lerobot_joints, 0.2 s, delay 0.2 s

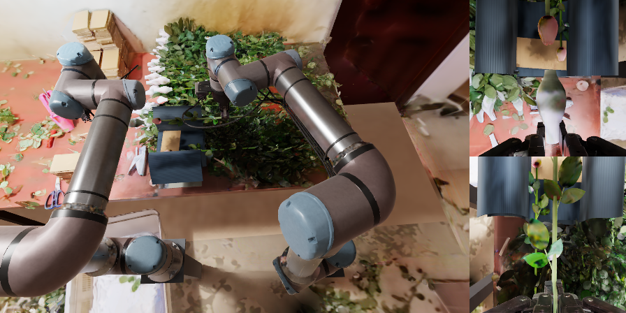R joints 114 -80 83 -94 -90 111, 466 42 1078, 0 0 -100, 100 4 0, 6. L joints 88 -97 99 -93 -91 -94, 446 419 1085, 0 0 -100, -100 -4 0, 18. Camera -102 15 1847, 46 0 -89, -3 -100 -1
{"right_j1.pos": 113.5, "right_j2.pos": -80.1, "right_j3.pos": 83.4, "right_j4.pos": -93.8, "right_j5.pos": -89.7, "right_j6.pos": 111.5, "right_grip.pos": 6, "left_j1.pos": 87.7, "left_j2.pos": -96.6, "left_j3.pos": 99.5, "left_j4.pos": -92.7, "left_j5.pos": -90.5, "left_j6.pos": -94.2, "left_grip.pos": 20}

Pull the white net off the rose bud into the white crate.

{"right_j1.pos": 113.5, "right_j2.pos": -79.8, "right_j3.pos": 87.5, "right_j4.pos": -98.2, "right_j5.pos": -89.7, "right_j6.pos": 111.5, "right_grip.pos": 0, "left_j1.pos": 89.2, "left_j2.pos": -99.7, "left_j3.pos": 102.6, "left_j4.pos": -92.7, "left_j5.pos": -90.5, "left_j6.pos": -92.6, "left_grip.pos": 0}
